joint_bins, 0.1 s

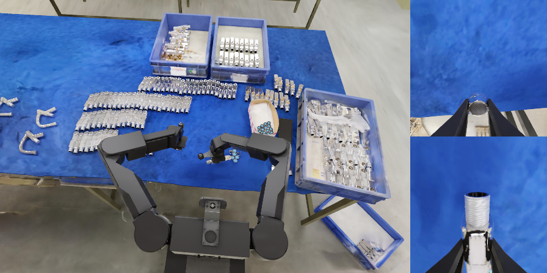R joints -91 12 113 -78 -77 41 62, 440 -20 54, -2 -2 -100, 95 31 -3, 28. L joints 99 -38 -110 99 113 48 -66, 463 197 125, 0 0 -100, -15 -99 0, 23. Camera -111 19 1220, 52 3 -86, 7 -100 1

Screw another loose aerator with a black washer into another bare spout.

129 125 124 131 149 150 116 44 128 128 128 128 128 128 128 37
